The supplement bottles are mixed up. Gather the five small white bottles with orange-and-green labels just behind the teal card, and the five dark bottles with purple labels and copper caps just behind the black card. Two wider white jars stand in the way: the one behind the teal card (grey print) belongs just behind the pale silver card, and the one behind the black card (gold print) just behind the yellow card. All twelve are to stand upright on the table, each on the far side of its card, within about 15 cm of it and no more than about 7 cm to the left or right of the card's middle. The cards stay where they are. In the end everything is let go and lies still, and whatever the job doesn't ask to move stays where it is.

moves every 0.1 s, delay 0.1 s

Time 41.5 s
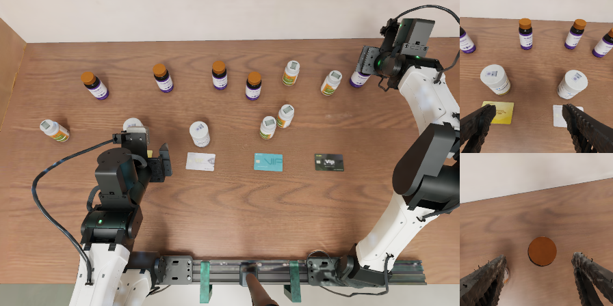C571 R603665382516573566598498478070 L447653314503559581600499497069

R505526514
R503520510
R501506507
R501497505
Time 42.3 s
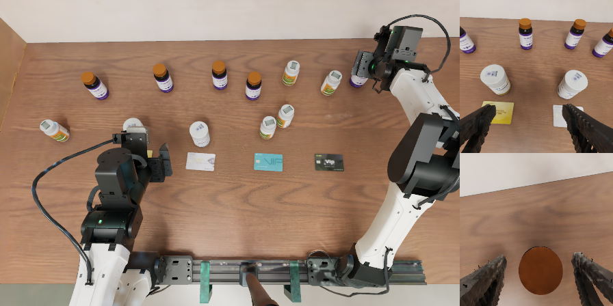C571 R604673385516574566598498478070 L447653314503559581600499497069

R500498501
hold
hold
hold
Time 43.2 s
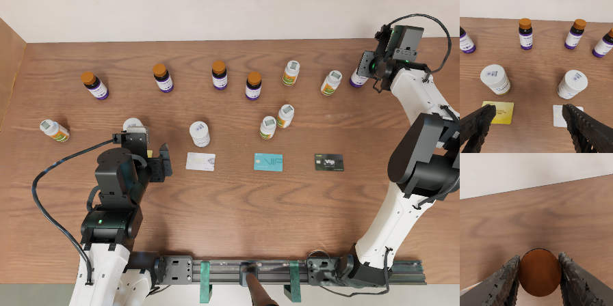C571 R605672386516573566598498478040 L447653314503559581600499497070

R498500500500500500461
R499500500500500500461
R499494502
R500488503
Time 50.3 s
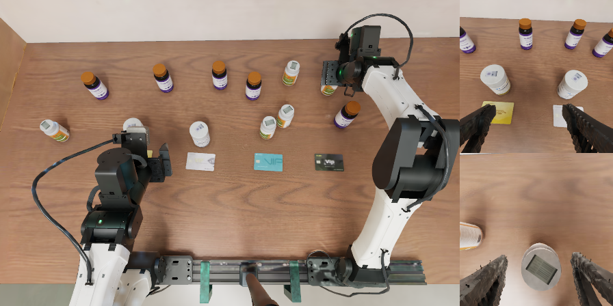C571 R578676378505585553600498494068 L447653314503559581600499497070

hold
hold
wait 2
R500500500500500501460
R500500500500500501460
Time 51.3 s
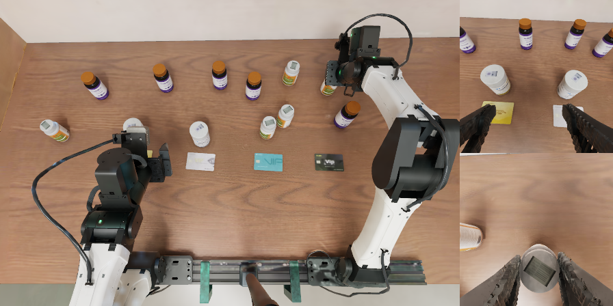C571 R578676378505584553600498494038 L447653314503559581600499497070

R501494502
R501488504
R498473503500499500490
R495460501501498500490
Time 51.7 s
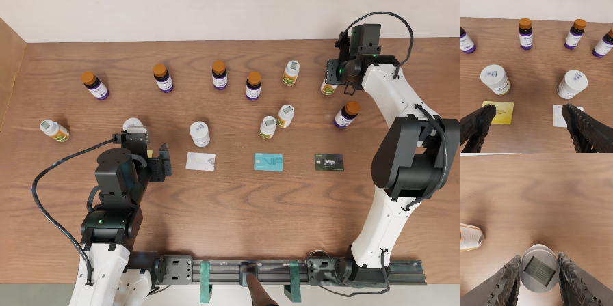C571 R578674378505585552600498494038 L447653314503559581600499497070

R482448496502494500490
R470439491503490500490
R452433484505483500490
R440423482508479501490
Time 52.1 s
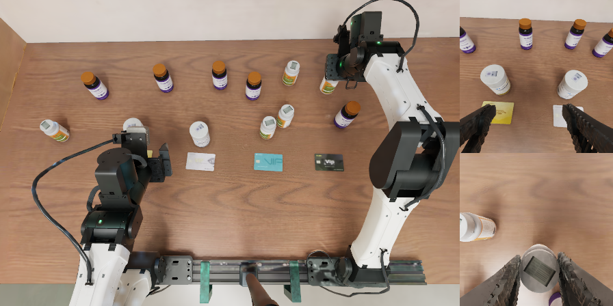C571 R572666375501589546600498501038 L447653314503559581600499497070

R431427477509475501490
R427437474508473502490
R425455469506471502490
R425469466504470501490
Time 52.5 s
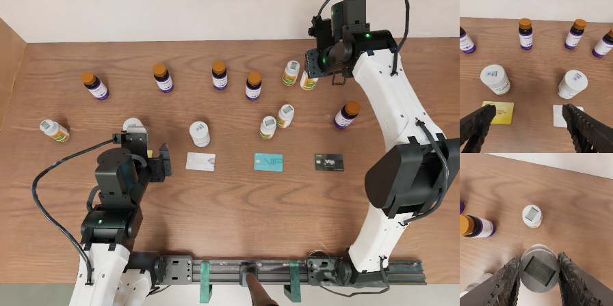C571 R549650368487586550596498528038 L447653314503559581600499497070

R430482464503471501490
R435490462501472501490
R444502465501475501490
R450510468502477502490
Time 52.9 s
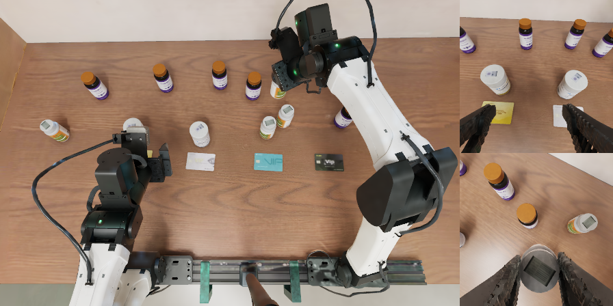C571 R526650358473586544584498554038 L447653314503559581600499497070

R458524471502480502490
R463534473501483502490
R475538476500487501490
R483538480500490501490
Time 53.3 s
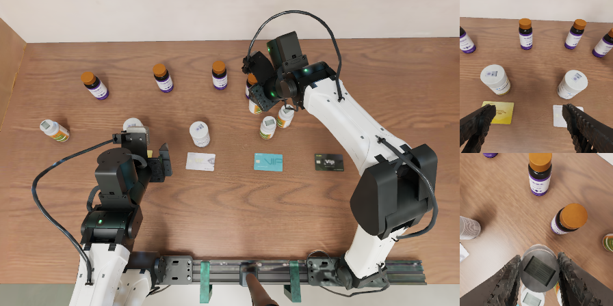C571 R514664352465585540573498568038 L447653314503559581600499497070

R492532486500494501490
R496529488499496500490
R497523492498497500490
R497521494497497500490
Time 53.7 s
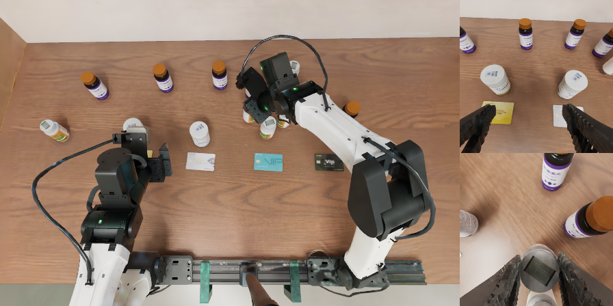C571 R512672351463583541571497571038 L447653314503559581600499497070

R498516494497498500490
R499512492497498500490
R499508492497498500490
R499507491497498500490
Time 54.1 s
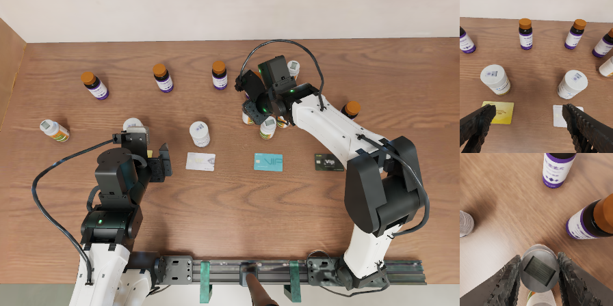C571 R511674351463584540571497571038 L447653314503559581600499497070

R499507492497498500490
R499507492498498500490
R499506492498498500490
R499504494
R499499498
hold
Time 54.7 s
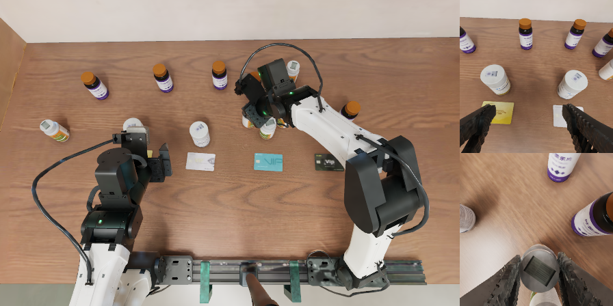C571 R511676349462585538569498572038 L447653314503559581600499497070

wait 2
R500498500
R500498500
R500498500
R500498500
R500498500
R500498500
R500498500500500500526
R500498500500500500526
R500498500500500500522
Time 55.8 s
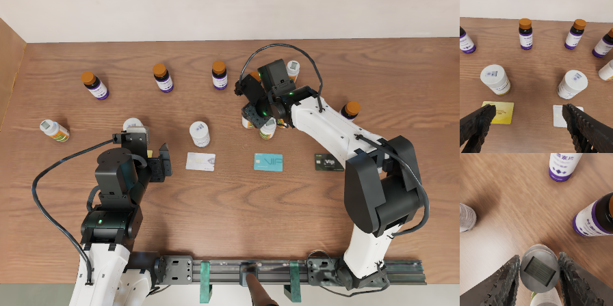C571 R511676349462585538569499572063 L447653314503559581600499497070

R500498500
R500498500
R500498500
R500492502501501501500
R499485503
R493474513504506504500
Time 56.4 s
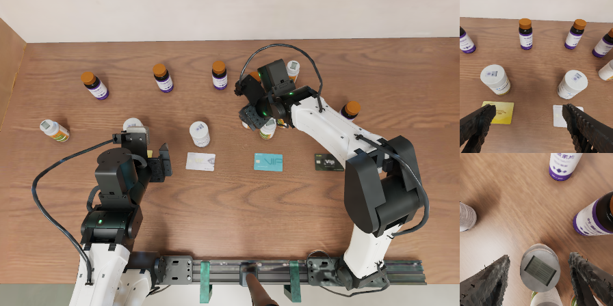C571 R512677348463585536569499572063 L447653314503559581600499497070

R486460524509511507500
R478453539514518510500
R476456547517524511500
R476466551518529511506
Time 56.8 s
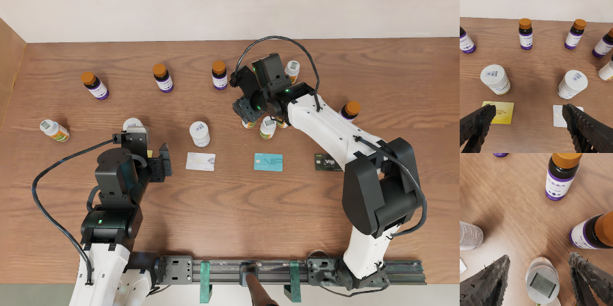C571 R503666356459576550576498565063 L447653314503559581600499497070

R479480552516532510506
R483498551513532508500
R487509549512533507500
R492509544511530505500
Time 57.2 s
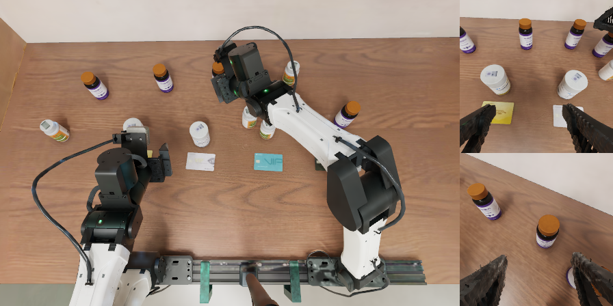C571 R492659370466560572590498544068 L447653314503559581600499497070

R495506538511527504500
R500502531510521503500
R504502525508518502500
R506503517505513501500
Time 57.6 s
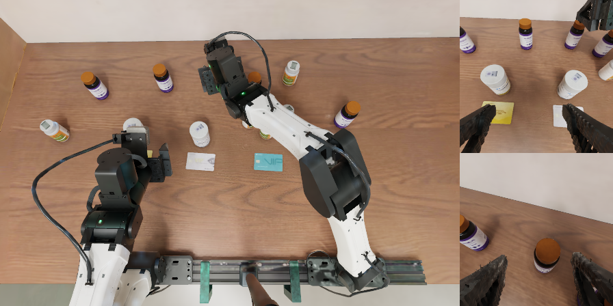C571 R488660378478552583596497527068 L447653314503559581600499497070

R506504513503509501500
R505505510502507501500
R504505509502506501500
R503505509501505500500
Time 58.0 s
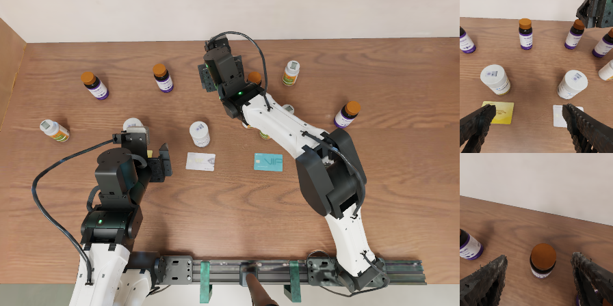C571 R488659379481550584597497523068 L447653314503559581600499497070

R503506509501505500500
R503506506500504500500
R503505503
R501501502
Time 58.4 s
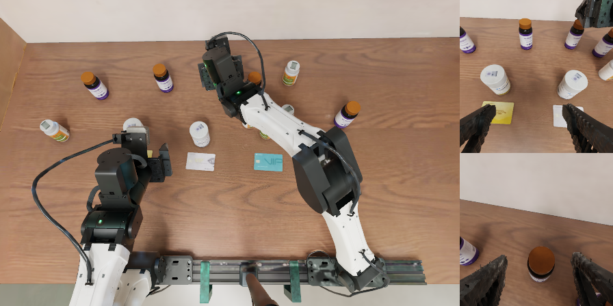C571 R489661381484550585598497519068 L447653314503559581600499497070

hold
hold
R500502499
R500502499
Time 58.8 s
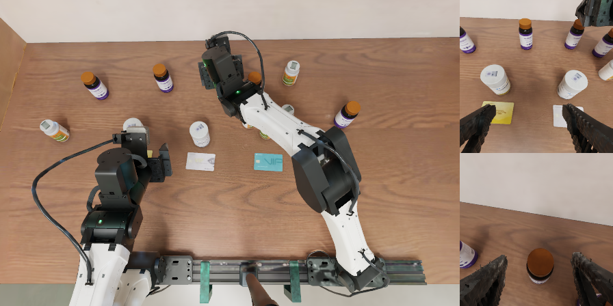C571 R489660381485549586598498519068 L447653314503559581600499497070

R500502500
R500502500
hold
hold
hold
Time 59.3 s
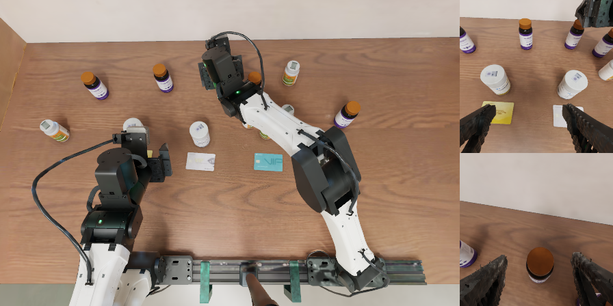C571 R489661381485550585598497519068 L447653314503559581600499497070

hold
R500506503
R499511506
R499521512
R498527517
R498524515
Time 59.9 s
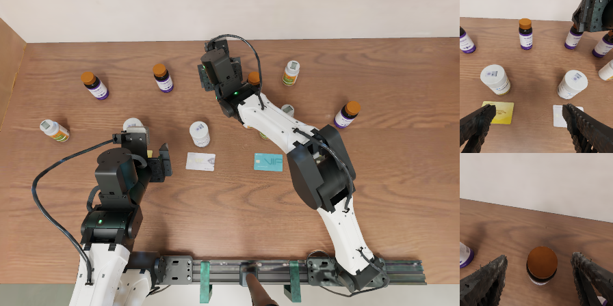C571 R487667383485550585598497519068 L447653314503559581600499497070

R500518512
R502505509
R502496507503498501500
R502493506503498501500
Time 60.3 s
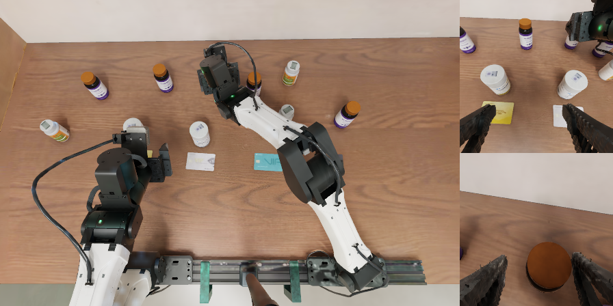C571 R487673385486551585598497518068 L447653314503559581600499497070

R502496504
R503497503
R503497503
R503498502
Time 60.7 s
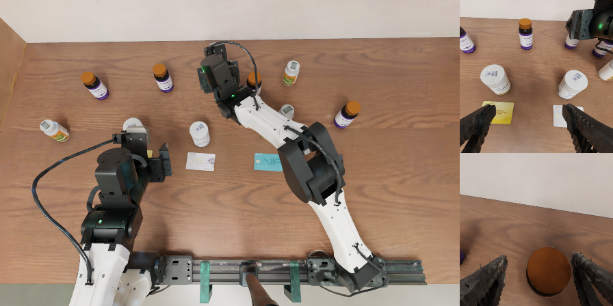C571 R487672386485550585598497519068 L447653314503559581600499497070

R502498501
hold
hold
hold
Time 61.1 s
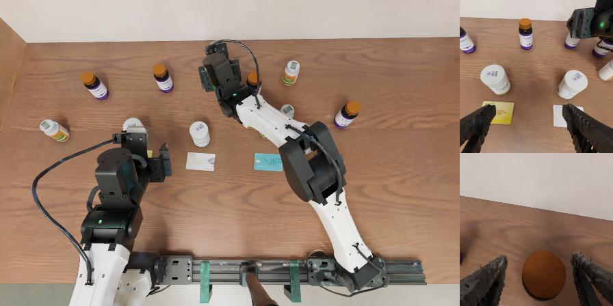C571 R487672387484549586598497520068 L447653314503559581600499497070

R500500499499501500460
R500500499499501500460
R500499499500500501460
R500499499500500501461
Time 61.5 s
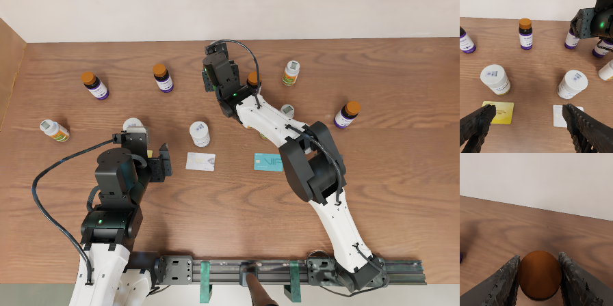C571 R487672387484549586598497520040 L447653314503559581600499497070

R500500499499500501461
R500500499499501500461
R499493501
R498486503
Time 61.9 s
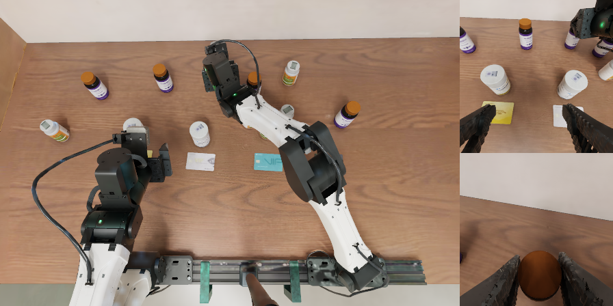C571 R487672387485550585598497520040 L447653314503559581600499497070

R499468503
R500450503502500502490
R509427498505502504490
R517405494507503505490
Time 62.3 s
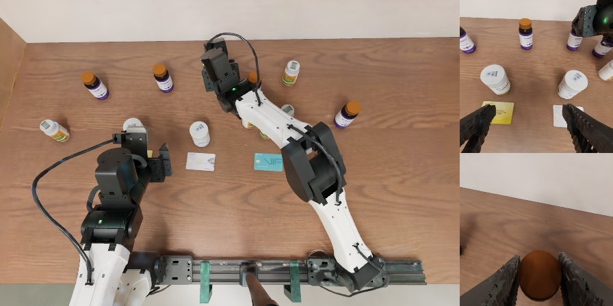C571 R489670385487557581598493520040 L447653314503559581600499497070

R530396488510505506490
R539397483511507506490
R550426474508508505490
R557457468505510502490
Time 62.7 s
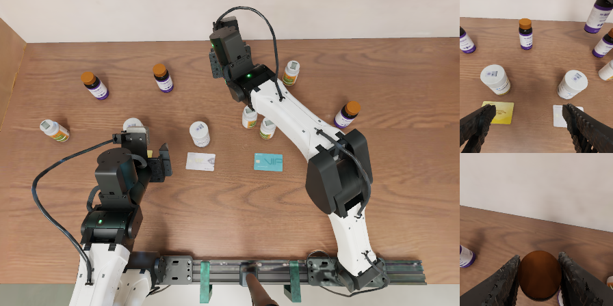C571 R499643379488552585599497516040 L447653314503559581600499497070

R566481463503512501490
R572488460503514501490
R577485458504515501490
R578479459505516501490
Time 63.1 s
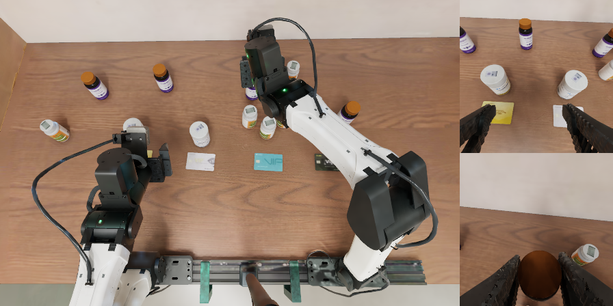C571 R522644366498554584600496505040 L447653314503559581600499497070

R577482458505517501490
R576489458505517501490
R573504458505517500490
R571515459504517500490
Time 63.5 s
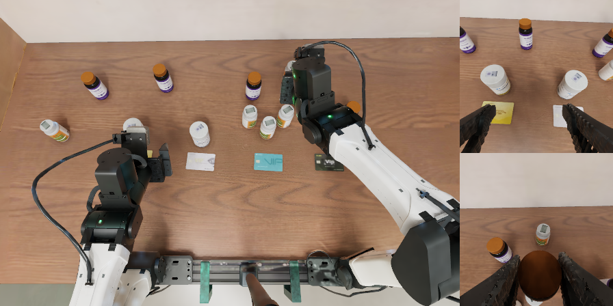C571 R547643353511552585599497489040 L447653314503559581600499497070

R564530461503516500490
R558539465503515500490
R543544473502512499490
R532547479501510499490
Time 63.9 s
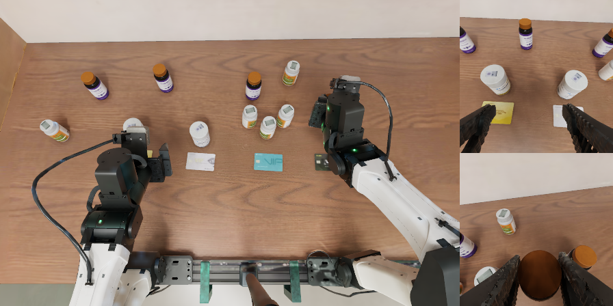C571 R567658342523550583597498474040 L447653314503559581600499497070

R519538488501506499490
R512538493499505499490
R508530498498504499490
R506521502498503499490
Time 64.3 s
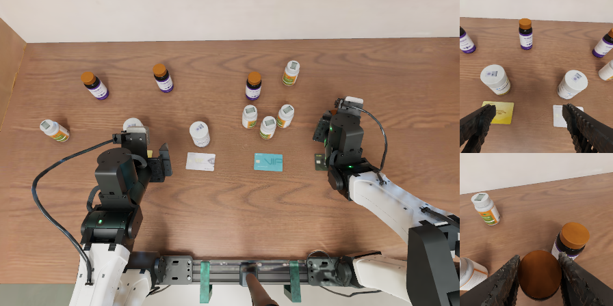C571 R570669339526549583596498471040 L447653314503559581600499497070

R506510502500503499490
R506504501500503499490
R505502500500503499490
R505502500500503499490
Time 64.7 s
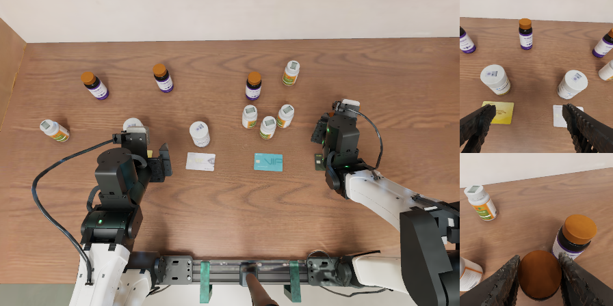C571 R570671340526550583596498471040 L447653314503559581600499497070

R505502500
R505502500500503499490
R505501500
R504499500
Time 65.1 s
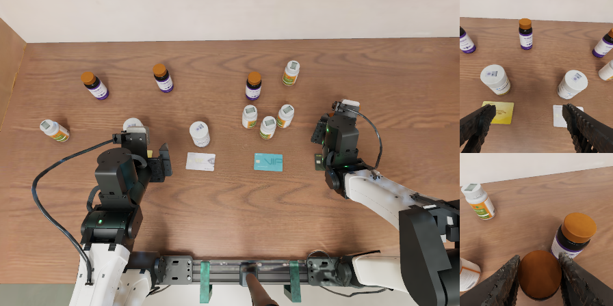C571 R571672340527550582595497470040 L447653314503559581600499497070

R502499501
hold
hold
hold
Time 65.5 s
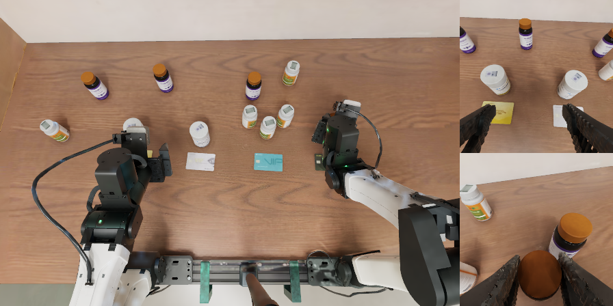C571 R572672340529550582595497468040 L447653314503559581600499497070

hold
R499499501501499500525
R499499501501499500525
R499500500500499500521
R500502498
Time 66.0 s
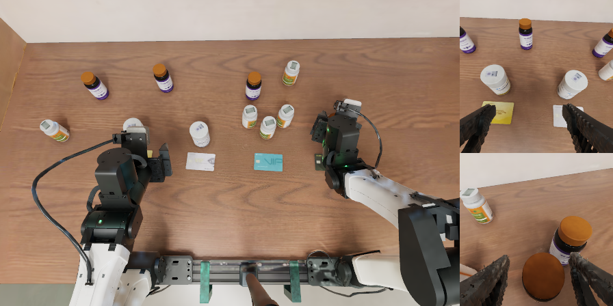C571 R572671340529548583595498468064 L447653314503559581600499497070

R500502499
R500502499
R499494499
R499487499
R496473505500498501500
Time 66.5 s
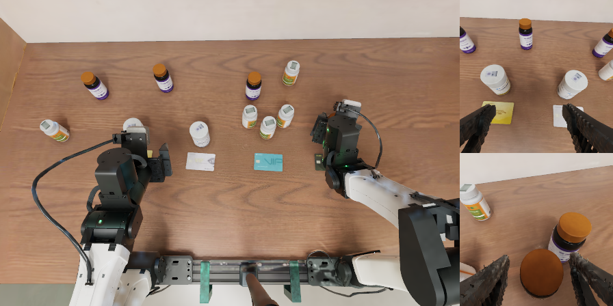C571 R572674338529553580595495468064 L447653314503559581600499497070

R493456514504497501500
R484453534504492503500
R477459546501487504500
R467473562496481504505
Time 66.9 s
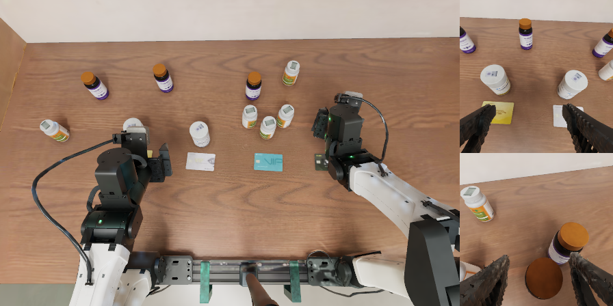C571 R569664345526555580596496472064 L447653314503559581600499497070

R460489571491476504505
R456498574489473503500
R455499574489472503500
R459498564492475503500
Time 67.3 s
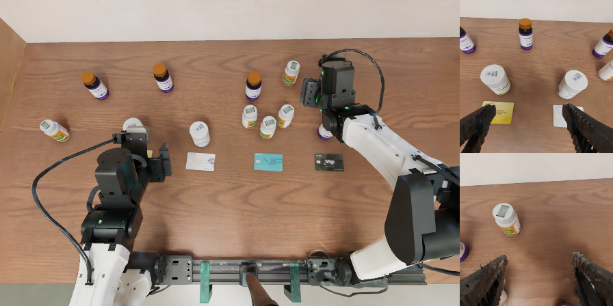C571 R558664367508568573600496494068 L447653314503559581600499497070

R464498555495477502500
R473500538497483502500
R480502527499487501500
R487500515500491501500
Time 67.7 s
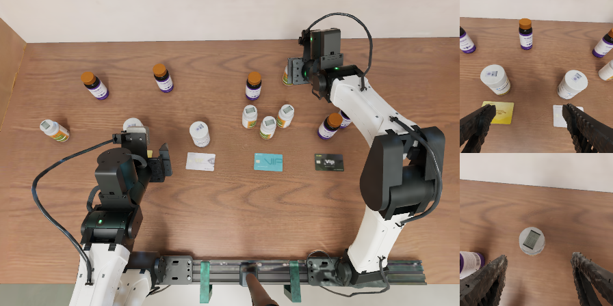C571 R550666381495573568599497511068 L447653314503559581600499497070

R491497509501494501500
R493495505501496501500
R494495505502497501500
R495495505501497501500
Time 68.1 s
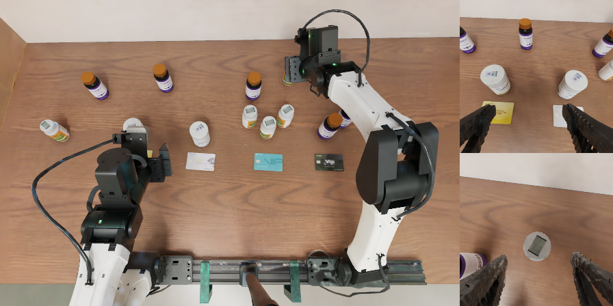C571 R549667381493574567599497513068 L447653314503559581600499497070

R495495505501497501500
R496496504501497501500
R497499502
hold
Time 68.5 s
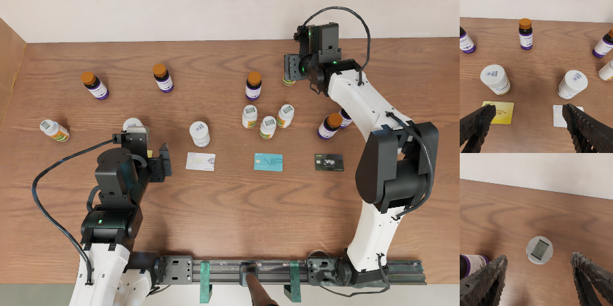C571 R547666382490573568599498516068 L447653314503559581600499497070

hold
hold
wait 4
R501506503
R500511506
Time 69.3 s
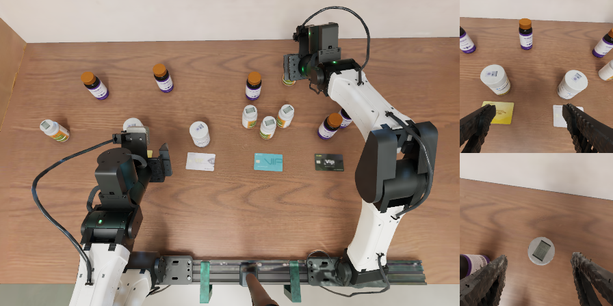C571 R547666383490573568599498516068 L447653314503559581600499497070

R500521511
R499527516
R499524514
R500519511
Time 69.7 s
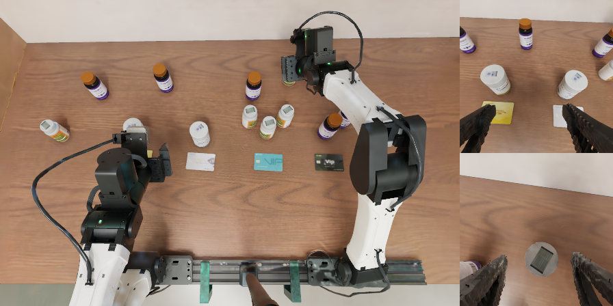C571 R547675387490574567599498516068 L447653314503559581600499497070

R500506507
R500498505
R500495504
R500496503
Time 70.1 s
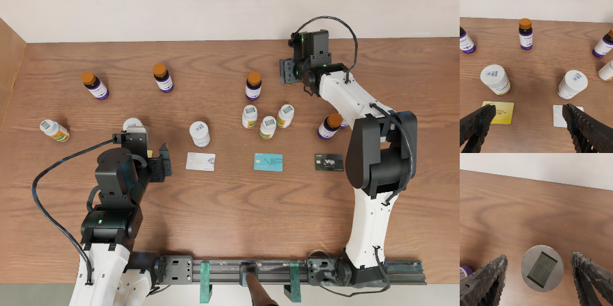C571 R547677388490574566599499516068 L447653314503559581600499497070

R500496503
R500497502
R500498501
hold
